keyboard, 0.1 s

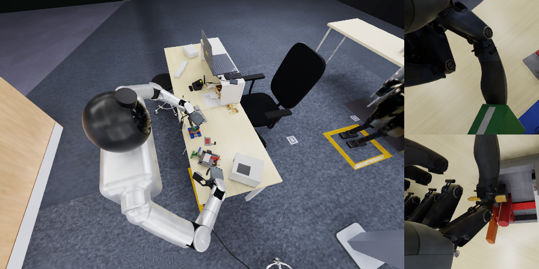R 34 1010 334, -34 94 2, 6 0 100, 38, tips 22 90 51, 6 152 133, -22 87 78, -43 102 82, -63 120 75. L -58 1014 747, 2 100 2, -77 0 64, 41, tips 20 -58 59, 15 -143 139, -18 -101 59, -38 -117 63, -56 -130 67. Camera 1081, 0 83 56, 100 0 0

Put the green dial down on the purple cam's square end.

R> z2 L> f1 x41
